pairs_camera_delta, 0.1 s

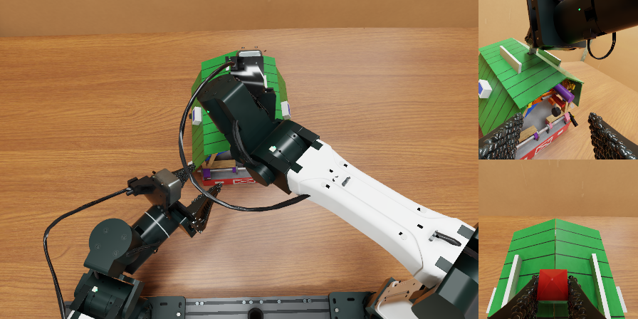R 5 -135 609, -5 -63 77, 100 -5 2, 22. L -65 35 576, 65 -68 34, 74 50 -45, 59. Camera 789, 0 -35 -94

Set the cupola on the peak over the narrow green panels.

R: position x=-1 y=+1 z=+7 rotation rx=-0.4 ry=-0.1 rz=-0.3 grip=-13 | L: position x=+0 y=+0 z=+0 rotation rx=+0.0 ry=-0.1 rz=-0.1 grip=+1
